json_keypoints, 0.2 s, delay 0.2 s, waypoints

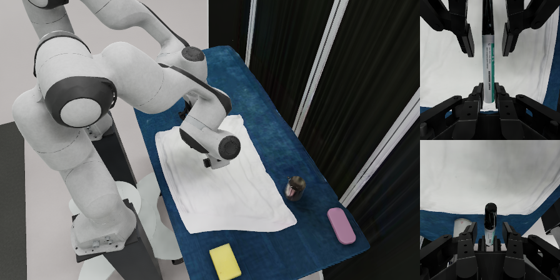R 385 -86 137, -1 71 -70, -100 -1 0, 38. L 385 -18 142, 0 0 -100, -100 0 0, 15. Camera 160 -769 1055, 21 57 -79, 94 -35 0
{"right": {"points": [386.0, -171.6, 221.8, 414.3, -86.2, 137.2, 356.3, -86.6, 137.3]}, "left": {"points": [385.5, -18.1, 261.6, 367.3, -18.0, 141.7, 402.8, -18.1, 141.5]}}

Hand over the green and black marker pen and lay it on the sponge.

{"right": {"points": [387.2, -171.6, 221.8, 396.0, -86.4, 137.2, 375.9, -86.6, 137.2]}, "left": {"points": [385.5, -18.6, 261.5, 374.9, -18.5, 141.5, 395.1, -18.6, 141.4]}}
